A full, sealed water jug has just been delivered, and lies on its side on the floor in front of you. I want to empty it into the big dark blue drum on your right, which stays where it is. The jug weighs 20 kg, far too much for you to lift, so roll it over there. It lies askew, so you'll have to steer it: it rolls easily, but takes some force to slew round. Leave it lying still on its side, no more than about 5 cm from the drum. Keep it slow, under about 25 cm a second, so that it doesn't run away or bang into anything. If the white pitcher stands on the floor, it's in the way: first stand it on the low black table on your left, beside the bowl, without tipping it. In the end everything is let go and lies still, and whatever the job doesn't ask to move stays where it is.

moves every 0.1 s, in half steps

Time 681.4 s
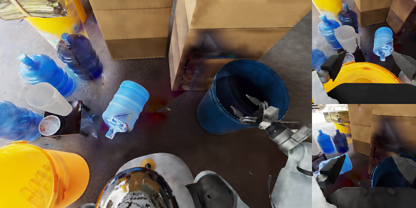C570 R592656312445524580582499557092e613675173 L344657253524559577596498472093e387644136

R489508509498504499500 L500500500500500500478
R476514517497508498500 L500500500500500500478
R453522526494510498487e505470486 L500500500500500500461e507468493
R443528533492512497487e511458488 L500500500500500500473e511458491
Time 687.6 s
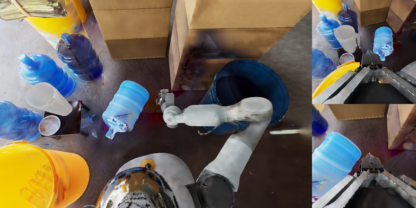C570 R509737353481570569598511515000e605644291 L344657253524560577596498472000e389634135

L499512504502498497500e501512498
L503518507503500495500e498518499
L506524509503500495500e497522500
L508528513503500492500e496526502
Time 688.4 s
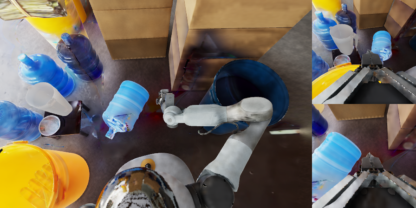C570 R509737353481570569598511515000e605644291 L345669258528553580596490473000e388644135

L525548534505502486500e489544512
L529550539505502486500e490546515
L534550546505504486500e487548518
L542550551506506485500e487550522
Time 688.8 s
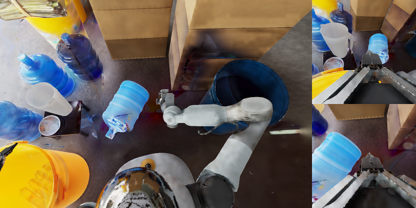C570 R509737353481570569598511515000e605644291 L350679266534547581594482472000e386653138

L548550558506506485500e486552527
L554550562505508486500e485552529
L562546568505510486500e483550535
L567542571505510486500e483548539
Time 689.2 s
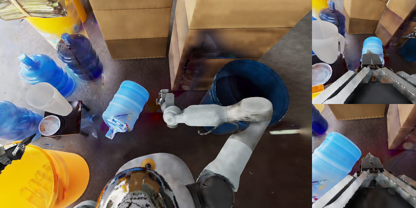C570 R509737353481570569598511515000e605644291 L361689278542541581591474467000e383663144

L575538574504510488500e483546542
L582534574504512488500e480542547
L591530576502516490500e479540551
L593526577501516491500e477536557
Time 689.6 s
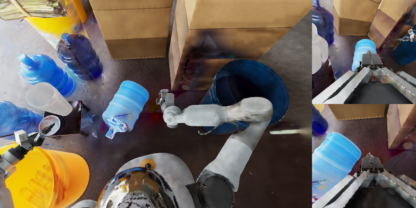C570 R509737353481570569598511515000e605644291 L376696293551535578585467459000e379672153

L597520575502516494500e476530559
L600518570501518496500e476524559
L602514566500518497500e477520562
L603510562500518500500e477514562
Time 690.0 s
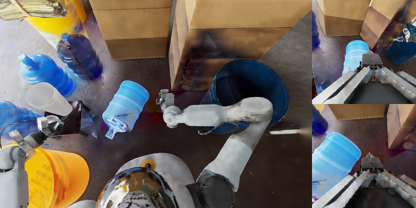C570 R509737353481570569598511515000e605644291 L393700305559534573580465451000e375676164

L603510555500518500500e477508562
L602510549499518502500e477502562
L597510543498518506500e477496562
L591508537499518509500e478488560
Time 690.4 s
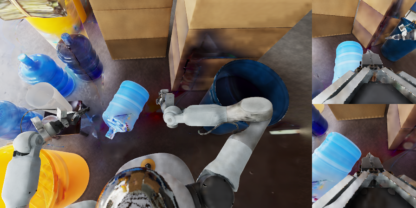C570 R509737353481570569598511515000e605644291 L414703316568536564574466442000e370677177

L584510529498516510500e477484557
L579514523495514511500e479478554
L571516518495514514500e480474550
L560518512497512515500e482470546
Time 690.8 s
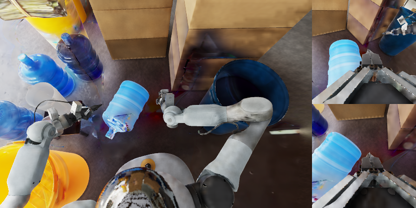C570 R509737353481570569598511515000e605644291 L429707321570543557571470436000e366673188

L549522507496510517500e483466542
L542524503496510517500e484464537
L532524500495508518500e486462534
L519526497495506518500e488460528
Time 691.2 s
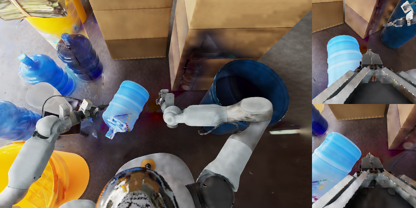C570 R509737353481570569598511515000e605644291 L436712322567553552570477433000e363666195

L511526495495504518500e487458522
L500528493495502518500e490458518
L494528491495500518500e491458513
L486528488495500518500e491458509
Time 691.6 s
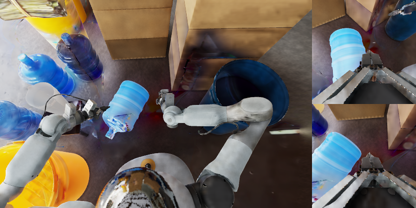C570 R509737353481570569598511515000e605644291 L436718321560563549572483433000e361658199

L482526487495500518500e494460505
L475524487496498517500e494462501
L471524485496496517500e495464497
L467524484496494517500e496466495
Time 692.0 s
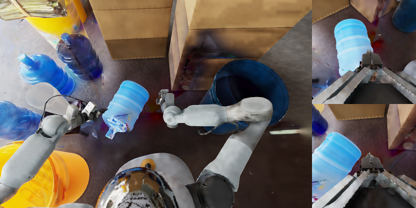C570 R509737353481570569598511515000e605644291 L431723319551571548576490435000e360651200

L469520485495494514500e497470493
L467520484496496512500e499472492
L464518485496496512500e500474490
L464516485496494512500e498476489
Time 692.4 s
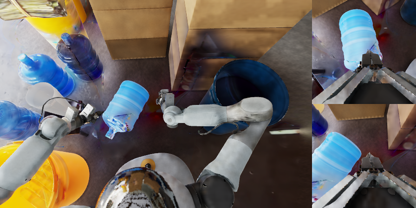C570 R509737353481570569598511515000e605644291 L424728316543577548579495438000e360645199

L466514486498494510500e499478487
L470514484499494509500e499482487
L471512485499494509500e499484487
L476510486498494506500e501486488
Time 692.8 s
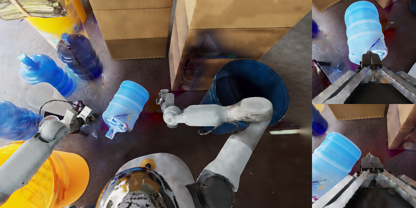C570 R509737353481570569598511515000e605644291 L418730314535580549581499442000e360642197

L478508487498496506500e500488490
L476508488498496506500e500490490
L480506491499496504500e500492493
L484506491498496503500e500494493
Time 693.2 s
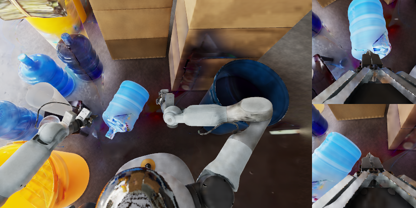C570 R509737353481570569598511515000e605644291 L414732312531582549583502444000e360640195

L490504493e501496496
L493502495e501496496
L495500497500498503500e501498496
L497498498e501500496
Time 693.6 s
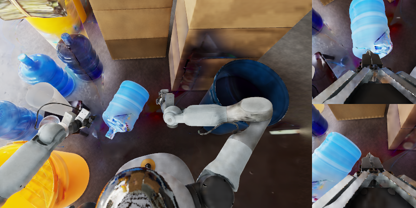C570 R509737353481570569598511515000e605644291 L413733311529582549584503445000e360639195

hold
hold
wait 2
L504514498496500495500e499498509
L520554489488500486500e500496539
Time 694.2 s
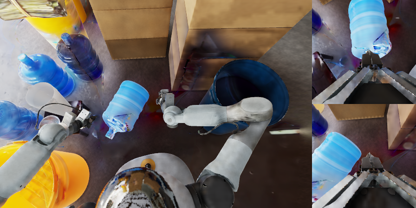C570 R509737353481570569598511515000e605644291 L414735311532582547584499445000e360639197

L532608476473498479500e501494579
L532654461462494474500e506496614
L514678456460488477500e518502639
L485690455461484485500e533510652
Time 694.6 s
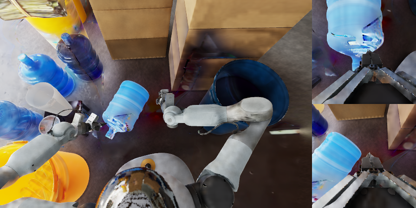C570 R509737353481570569598511515000e605644291 L421763304545584530584471454000e363639219

L455684464467484494500e548520655
L428664484477484506500e561530647
L412636507488488514500e568534630
L418602526499494516500e568534608
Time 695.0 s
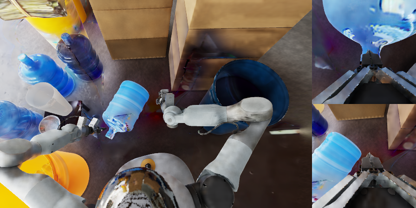C570 R509737353481570569598511515000e605644291 L411793303541588523588467467000e374644246

L433570534504498515500e557530579
L458538525502502511500e538520546
L480516508e516508519
L494504501
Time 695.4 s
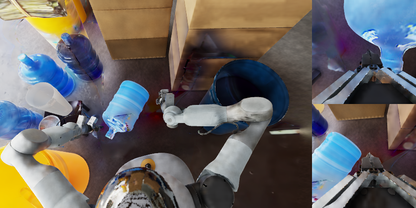C570 R509737353481570569598511515000e605644291 L403799308536590525590473466000e381647256

L500504497
L501504498
L502502497
hold
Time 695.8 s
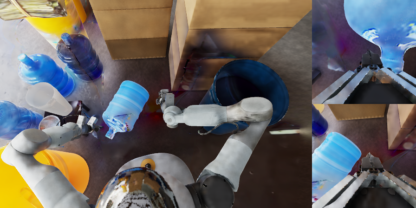C570 R509737353481570569598511515000e605644291 L403800307536590524590473466000e381647256

hold
hold
hold
R500530497 L501526498
R502560494499502502500 L504550498
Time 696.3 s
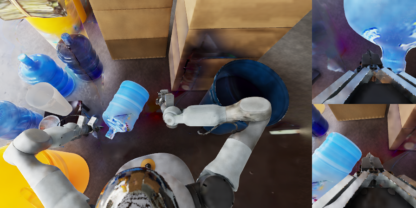C570 R508740353481569570598512515000e604645292 L404803307536590524590473466000e382650256

R507560490 L506548495
R507560493 L504544498
R502566494497502500500e469514520 L503548502
R505582489496504499500e461516524 L506558495
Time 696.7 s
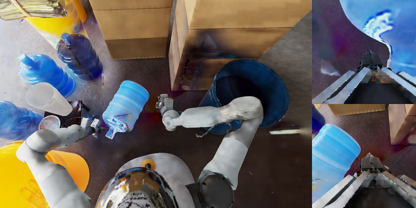C570 R509753351481570569598513513000e600650294 L405813306536590524590473466000e385659258

R505554496 L502538497
R506554495 L501536498
R505564493497502500500 L503544502
R507580490496504499500e462524520 L508556496
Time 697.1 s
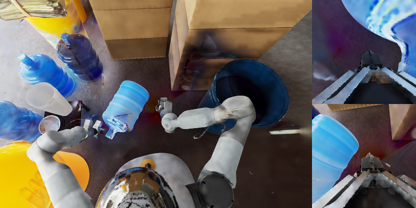C570 R509763350482571568598514512000e596654297 L406820305536590524590473466000e387667258

R508556496e464508521 L501536498
R505554496 L500524500
R506562499500504500500 L503522502
R507578490 L509528497
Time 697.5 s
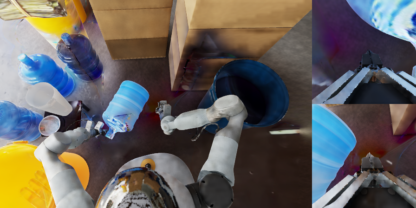C570 R509777349483571568599514509000e588659300 L407827305536590524590473466000e390674258

R506556492 L505520496
R502554504497502500500e466520510 L504520498
R495562514e456524514 L508524499
R499552516 L511522498
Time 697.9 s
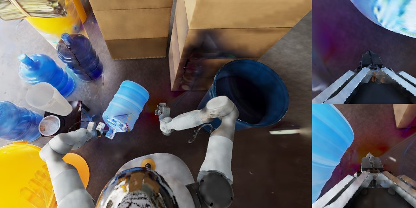C570 R508787349483572567598515508000e583664301 L408831304536590524590473466000e392678257

R494548525 L506510499
R488546535 L504504501
R489530529e460510511
R493524527e459502513
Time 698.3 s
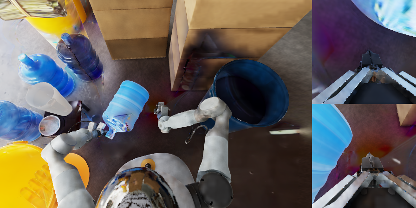C570 R506796354484573567599515508000e576669302 L408832304536590524590474466000e393679257

R490524532
R490524532
R497520522
R494516515e470500508
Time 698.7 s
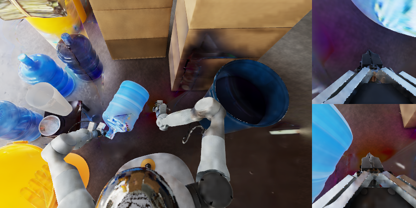C570 R504800359484573567599515508000e571671303 L408832304536590524590473466000e393679257

R495514514e466496510
R494510515
R500506514
R500508510
